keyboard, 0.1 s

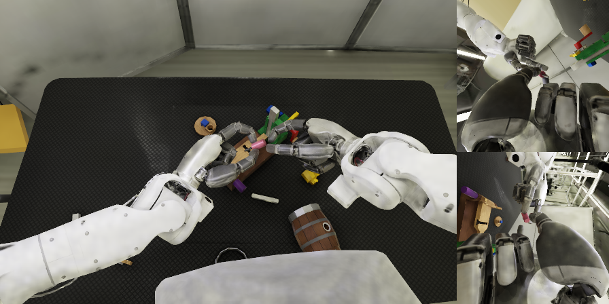R 85 557 279, -93 35 -2, -21 -61 -77, 28, tips -41 -79 199, -37 -111 198, -18 -77 99, 1 -78 93, 19 -85 82. L 55 567 279, 96 21 19, -20 3 98, 12, tips -42 88 192, -42 107 193, -21 74 101, -1 77 95, 18 83 84. Camera 786, 0 91 42, 100 0 0

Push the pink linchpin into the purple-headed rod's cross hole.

R> a2 f1 z2 L> x12
